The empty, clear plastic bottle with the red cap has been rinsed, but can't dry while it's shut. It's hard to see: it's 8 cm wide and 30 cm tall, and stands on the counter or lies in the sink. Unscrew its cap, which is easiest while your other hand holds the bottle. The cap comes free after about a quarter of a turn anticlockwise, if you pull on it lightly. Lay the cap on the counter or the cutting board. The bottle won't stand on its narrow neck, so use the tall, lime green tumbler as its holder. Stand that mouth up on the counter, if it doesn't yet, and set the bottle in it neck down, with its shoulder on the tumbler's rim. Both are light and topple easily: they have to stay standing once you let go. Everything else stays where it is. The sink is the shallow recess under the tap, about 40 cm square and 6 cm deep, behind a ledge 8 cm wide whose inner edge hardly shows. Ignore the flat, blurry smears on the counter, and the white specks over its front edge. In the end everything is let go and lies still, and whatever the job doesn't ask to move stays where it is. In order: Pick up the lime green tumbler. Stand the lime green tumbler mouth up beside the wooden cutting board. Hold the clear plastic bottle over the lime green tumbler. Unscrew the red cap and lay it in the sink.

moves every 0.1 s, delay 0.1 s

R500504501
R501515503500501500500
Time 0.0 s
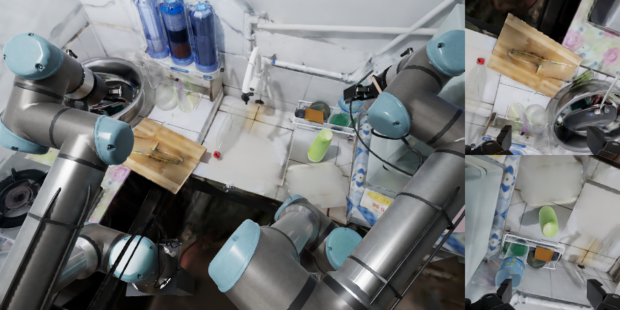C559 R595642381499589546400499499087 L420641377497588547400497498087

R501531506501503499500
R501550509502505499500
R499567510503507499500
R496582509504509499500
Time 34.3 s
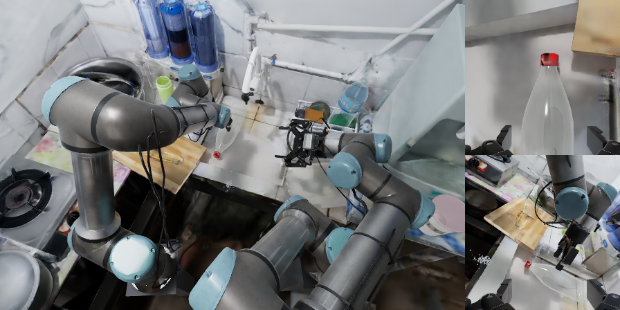C559 R539682371429556542513452587087 L492739422533594489412535533087

L506520498
L505517498
L506518498
L506519497
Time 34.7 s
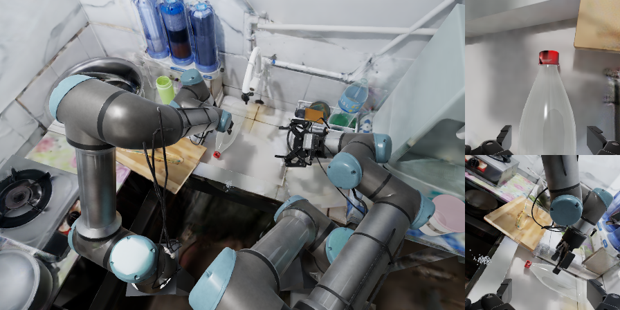C559 R539682371429556542513452587087 L494743422533594490412534534087

L505516498
L506517497
L507518497
L506515498
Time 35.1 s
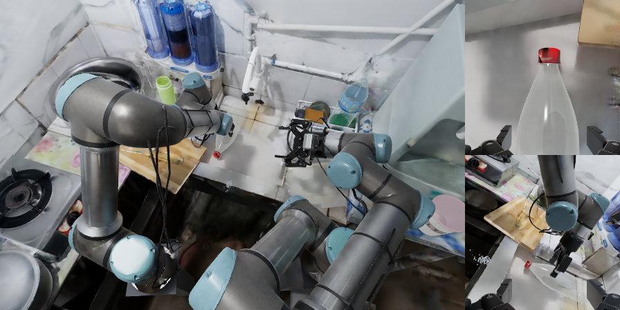C559 R539682371429556542513452587087 L495748421533594490412534534087

L506517498
L507518499
L506515499
L506514501
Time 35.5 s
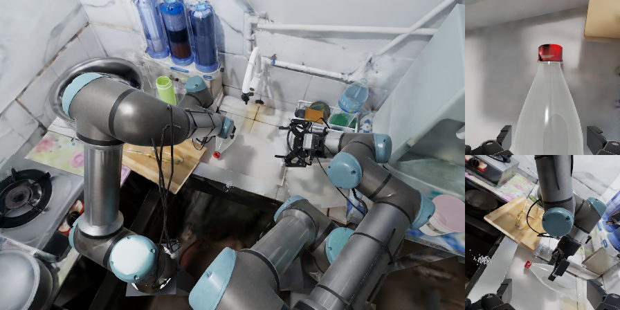C559 R539682371429556542513452587087 L497752421533594490412534534087

L506512503
L506510505
L507509508
L506506507
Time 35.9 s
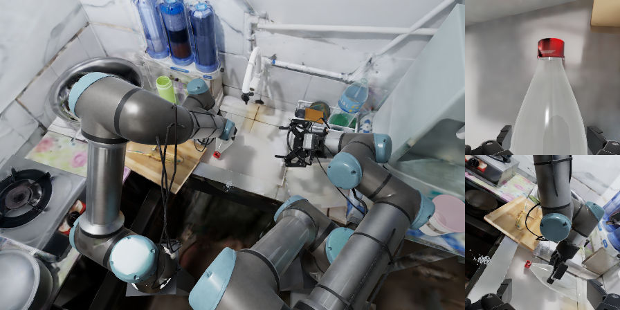C559 R539682371429556542513452587087 L498755422533594489412534534087

L504504505
L503502503500501500460
L502501502500501500460
L501501501500501500460
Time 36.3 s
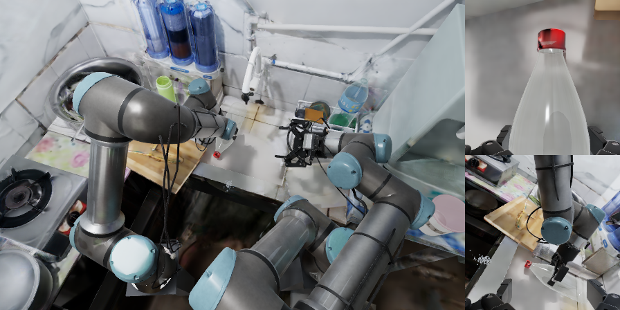C559 R539682371429556542513452587087 L499756423533594489412534534087

hold
L500500499500501500460
L500500499500500500460
L500500499500500500460
